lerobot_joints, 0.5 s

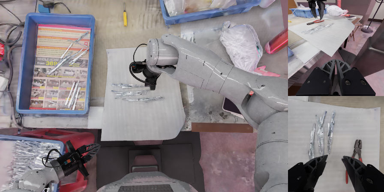R joints -35 -64 7 -81 6 45 53, 395 -18 53, -1 21 -98, 100 3 0, 45. L joints 141 -81 -114 -100 10 -26 -65, 117 192 15, 43 -70 -57, -85 -53 0, 0. Camera 147 1 866, 21 0 -98, -2 -100 0
{"right_j1.pos": -35.1, "right_j2.pos": -64.5, "right_j3.pos": 6.9, "right_j4.pos": -81.0, "right_j5.pos": 5.9, "right_j6.pos": 45.3, "right_j7.pos": 53.5, "right_grip.pos": 57, "left_j1.pos": 140.8, "left_j2.pos": -81.2, "left_j3.pos": -113.8, "left_j4.pos": -99.7, "left_j5.pos": 10.0, "left_j6.pos": -25.5, "left_j7.pos": -64.8, "left_grip.pos": 0}

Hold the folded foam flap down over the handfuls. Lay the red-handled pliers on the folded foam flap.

{"right_j1.pos": -33.0, "right_j2.pos": -67.5, "right_j3.pos": 7.0, "right_j4.pos": -72.9, "right_j5.pos": 6.0, "right_j6.pos": 41.0, "right_j7.pos": 55.5, "right_grip.pos": 64, "left_j1.pos": 139.5, "left_j2.pos": -81.1, "left_j3.pos": -113.2, "left_j4.pos": -97.5, "left_j5.pos": 10.8, "left_j6.pos": -26.6, "left_j7.pos": -64.2, "left_grip.pos": 0}
